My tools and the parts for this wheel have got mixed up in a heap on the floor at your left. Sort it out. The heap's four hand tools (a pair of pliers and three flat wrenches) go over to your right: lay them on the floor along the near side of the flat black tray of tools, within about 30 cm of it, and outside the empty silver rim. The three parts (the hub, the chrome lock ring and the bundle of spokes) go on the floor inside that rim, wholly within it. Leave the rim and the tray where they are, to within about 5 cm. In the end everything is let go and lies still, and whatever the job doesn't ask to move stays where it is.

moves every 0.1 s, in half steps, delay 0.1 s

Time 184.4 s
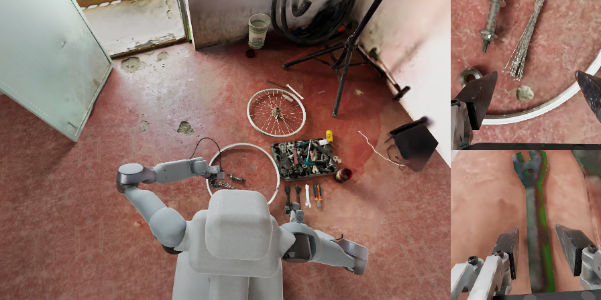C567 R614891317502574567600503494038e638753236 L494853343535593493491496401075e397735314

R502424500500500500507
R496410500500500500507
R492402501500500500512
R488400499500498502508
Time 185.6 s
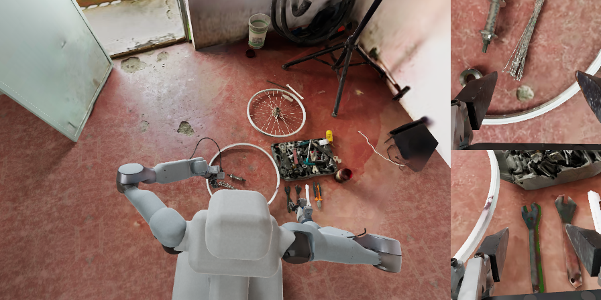C567 R614858317502574568600503494058e649724241 L494853343535593493491496401075e397735314

hold
hold
hold
hold
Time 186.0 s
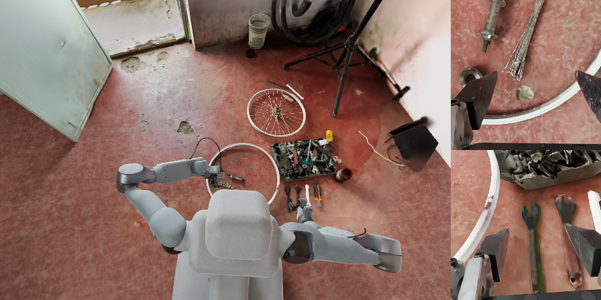C567 R614858317502574567600503494058e649724241 L494853343535593493491496401075e397735314

hold
hold
hold
hold
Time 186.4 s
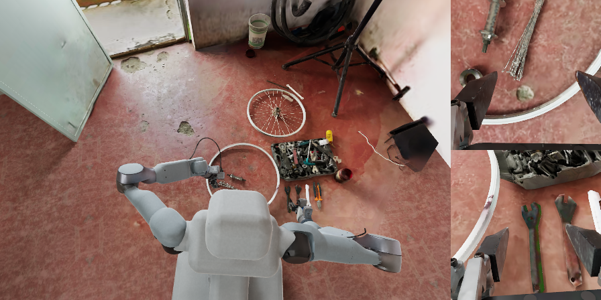C567 R614858317502574567600503494058e649724241 L494853343535593493491496401075e397735314

hold
hold
hold
hold
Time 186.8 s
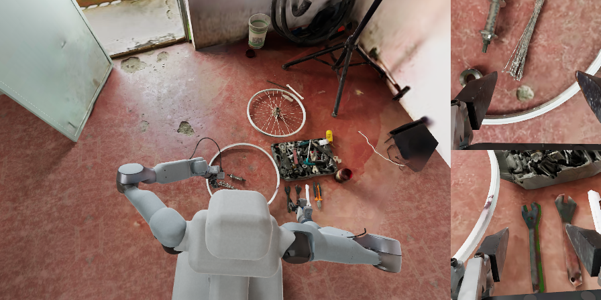C567 R614858317502574567600503494058e649724241 L494853343535593493491496401075e397735314

done
